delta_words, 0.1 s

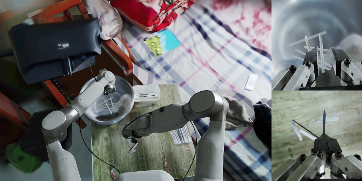R -20 1242 276, -18 98 2, 9 0 100, 2. L -176 1207 569, -6 99 16, 94 0 33, 18. Camera 1336, 0 90 44, 100 0 0

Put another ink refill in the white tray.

R right 1 away 2 tipaway 0 close 2 L right 0 open 1
